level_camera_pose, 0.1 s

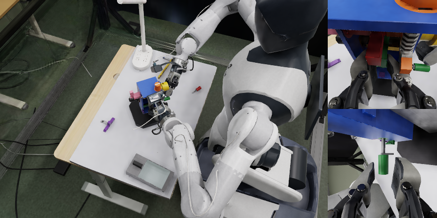R 15 1111 795, -38 52 -77, -29 72 63, 26. L -51 1059 725, -46 23 86, 88 0 48, 14. Camera 1244, 0 84 54, 100 0 0
R504778449462552423471572563026 L487765431454523586588500548014

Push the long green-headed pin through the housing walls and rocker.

R507776451454544423472575560026 L488765431454523586588500547012
